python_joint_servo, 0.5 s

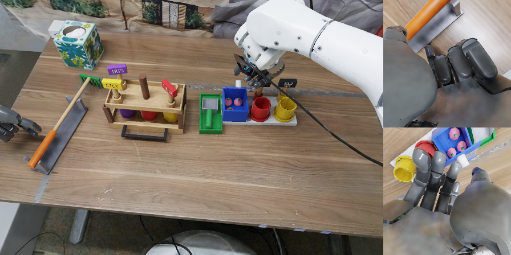R joints 31 -11 -93 -60 88 -66 -36, 694 -30 175, 47 54 -70, 48 -82 -31, 34, tips -72 141 236, -73 186 233, -92 134 186, -105 129 162, -108 128 139. L joints -37 63 142 -47 -73 18 -37, 479 552 79, -26 -74 -62, 10 62 -78, 40, tips -74 136 220, -73 188 220, -36 153 135, -15 153 131, 1 157 123. Camera 98 48 786, 54 7 -84, 12 -99 0
right.servo_j([0.533, -0.190, -1.631, -1.042, 1.539, -1.150, -0.628])
right.gripper.move(0.034)
right.move_thumb(-0.072, 0.141, 0.236)
right.move_index(-0.073, 0.186, 0.233)
right.move_middle(-0.092, 0.134, 0.186)
right.move_ring(-0.105, 0.129, 0.162)
right.move_little(-0.108, 0.128, 0.139)
left.servo_j([-0.652, 1.096, 2.480, -0.820, -1.268, 0.316, -0.653])
left.gripper.move(0.040)
left.move_thumb(-0.074, 0.136, 0.220)
left.move_index(-0.073, 0.188, 0.220)
left.move_middle(-0.036, 0.153, 0.135)
left.move_ring(-0.015, 0.153, 0.131)
left.move_little(0.001, 0.157, 0.123)

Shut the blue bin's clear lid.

right.servo_j([0.539, -0.187, -1.645, -1.036, 1.558, -1.142, -0.622])
right.gripper.move(0.036)
right.move_index(-0.073, 0.185, 0.233)
right.move_little(-0.107, 0.128, 0.139)
left.servo_j([-0.652, 1.096, 2.480, -0.820, -1.268, 0.315, -0.656])
left.gripper.move(0.042)
